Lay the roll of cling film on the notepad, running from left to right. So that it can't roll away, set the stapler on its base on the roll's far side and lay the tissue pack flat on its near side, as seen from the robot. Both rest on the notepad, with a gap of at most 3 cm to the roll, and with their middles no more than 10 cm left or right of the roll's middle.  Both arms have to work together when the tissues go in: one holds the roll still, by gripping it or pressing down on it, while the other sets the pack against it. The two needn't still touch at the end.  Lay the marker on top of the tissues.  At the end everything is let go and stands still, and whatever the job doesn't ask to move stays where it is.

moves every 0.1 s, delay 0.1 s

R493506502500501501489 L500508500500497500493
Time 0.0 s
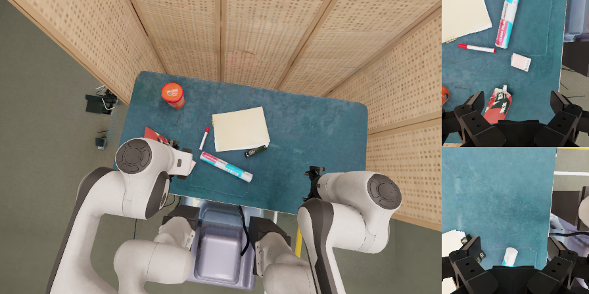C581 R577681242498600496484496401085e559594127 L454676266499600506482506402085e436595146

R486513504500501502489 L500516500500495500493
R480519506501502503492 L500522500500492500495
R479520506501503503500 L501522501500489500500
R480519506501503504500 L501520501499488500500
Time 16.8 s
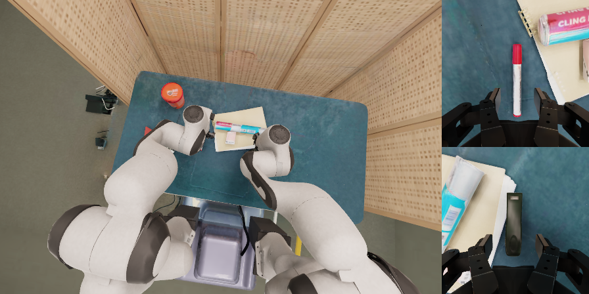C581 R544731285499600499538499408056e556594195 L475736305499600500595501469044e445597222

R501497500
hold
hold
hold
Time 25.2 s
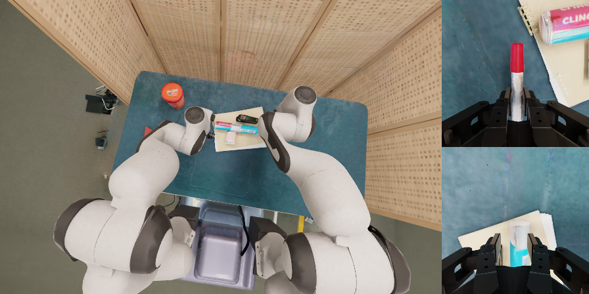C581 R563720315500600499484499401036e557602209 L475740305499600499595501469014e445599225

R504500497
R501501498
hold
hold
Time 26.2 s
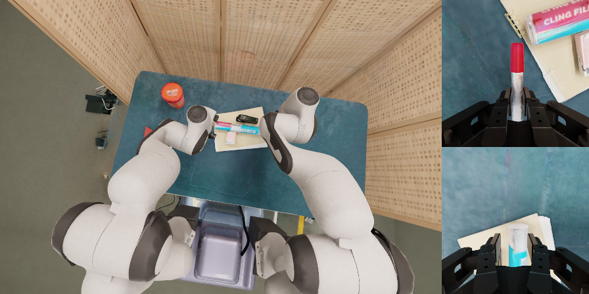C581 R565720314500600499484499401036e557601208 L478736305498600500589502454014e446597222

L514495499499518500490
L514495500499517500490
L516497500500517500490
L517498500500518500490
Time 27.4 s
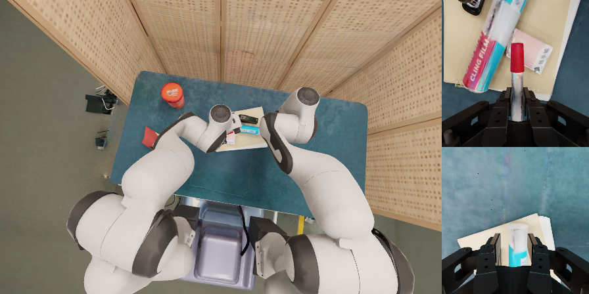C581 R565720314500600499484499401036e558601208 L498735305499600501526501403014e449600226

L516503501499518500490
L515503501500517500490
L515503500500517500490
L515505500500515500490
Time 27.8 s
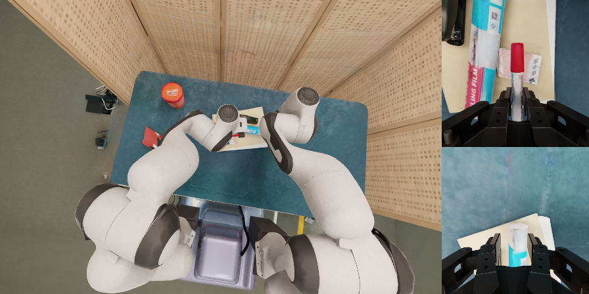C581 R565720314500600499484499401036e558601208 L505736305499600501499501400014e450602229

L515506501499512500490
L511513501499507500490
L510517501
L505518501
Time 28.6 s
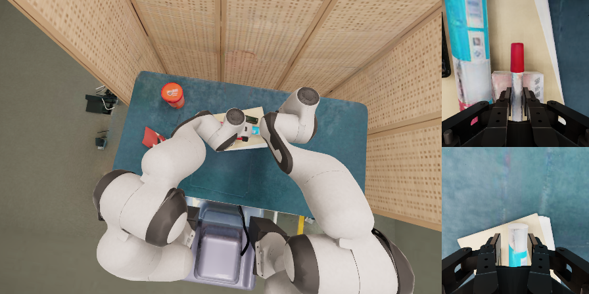C581 R565720314500600499484499401036e558601208 L511746305500600501485501401014e452608236

L500498500500500500517
L499498500500500500517
L499499499500500500508
L499492500
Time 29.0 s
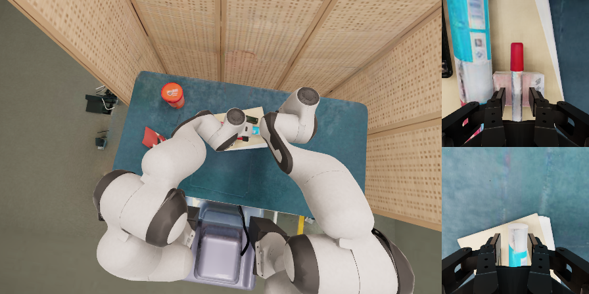C581 R565720314500600499484499401036e558601208 L511745305500600501485501401031e452608236

L499485499
L498469497
L496458494
L490450489
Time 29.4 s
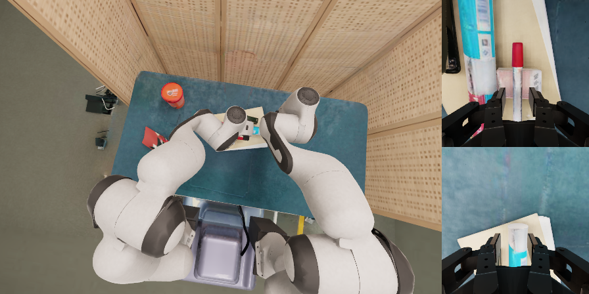C581 R565720314500600499484499401036e558601208 L511737305500600502485502401031e452604231

L486450485
L486462485
L490472488
L496489493
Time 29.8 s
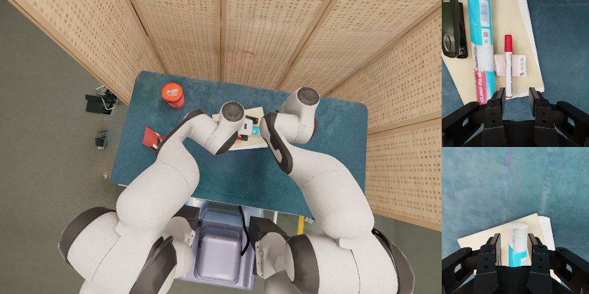C581 R565720314500600499484499401036e558601208 L506718301499600502485502401031e450595216

L499497497
L500502499
hold
hold
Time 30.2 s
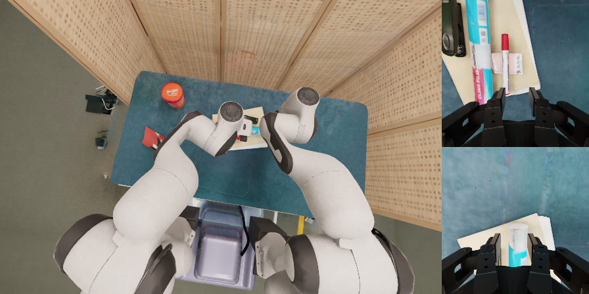C581 R565720314500600499484499401036e558601208 L505717300499600501485501401031e450593213

hold
hold
hold
hold
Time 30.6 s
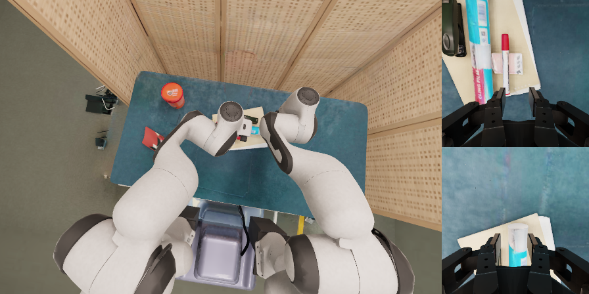C581 R565720314500600499484499401036e558601208 L505717300500600501485501401031e450593213

hold
hold
hold
hold
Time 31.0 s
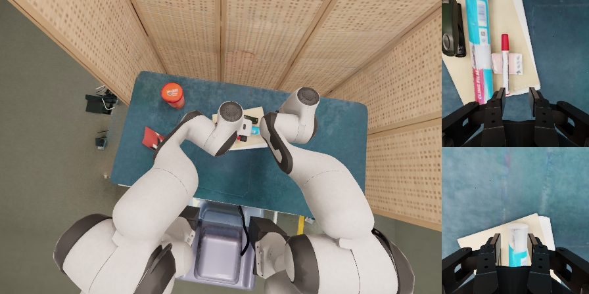C581 R565720314500600499484499401036e558601208 L505717300500600501485501401031e450593213

hold
hold
hold
hold
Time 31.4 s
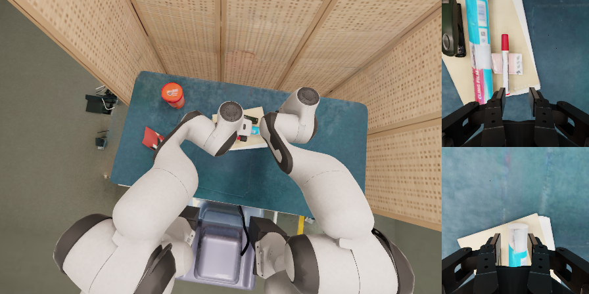C581 R565720314500600499484499401036e558601208 L505717300500600501485501401031e450593213

done
